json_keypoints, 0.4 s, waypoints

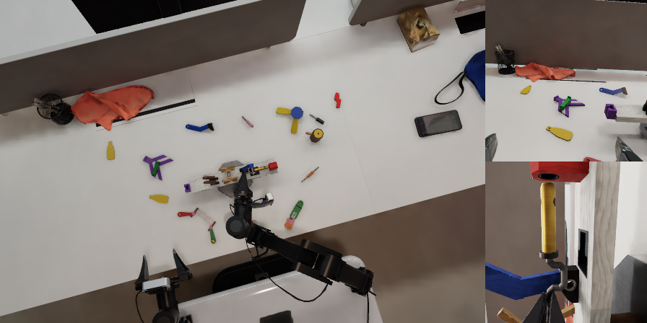R 426 -16 98, 95 -28 -13, -13 1 -99, 4. L 247 292 174, 100 -5 -2, -4 -100 5, 88. Camera 277 27 1353, 16 -4 -99, -26 -97 0
{"right": {"points": [311.9, 17.6, 113.6, 427.6, -16.2, 110.3, 424.5, -16.0, 86.4]}, "left": {"points": [127.6, 297.7, 176.6, 245.0, 238.4, 176.7, 249.8, 345.9, 170.9]}}

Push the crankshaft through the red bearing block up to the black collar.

{"right": {"points": [311.5, 14.1, 114.0, 427.0, -19.5, 107.6, 424.2, -19.2, 87.8]}, "left": {"points": [127.6, 297.7, 176.6, 245.1, 238.5, 176.7, 249.8, 346.0, 171.0]}}
